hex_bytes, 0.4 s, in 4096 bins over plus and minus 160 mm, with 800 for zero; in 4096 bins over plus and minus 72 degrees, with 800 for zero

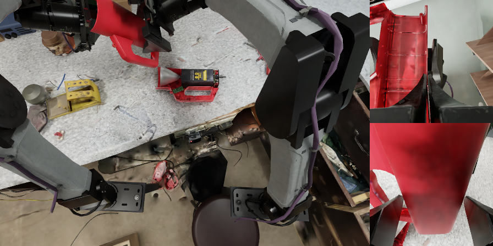R -118 362 370, -89 45 -5, -19 -29 94, 86. L -165 323 384, 84 45 31, -20 -26 94, 2. Camera 543, -2 95 31, 100 2 0

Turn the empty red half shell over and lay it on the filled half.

8017F77EB8087FB80C77584F83682180280B813FFF
